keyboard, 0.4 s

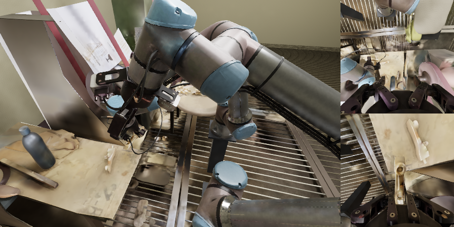R -182 661 671, 8 91 41, -89 -12 43, 28. L -133 321 356, -46 88 10, -26 -2 -96, 87. Camera 768, -1 62 79, 100 1 0

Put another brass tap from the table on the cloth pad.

R> d62 w98 q20 l1 x28
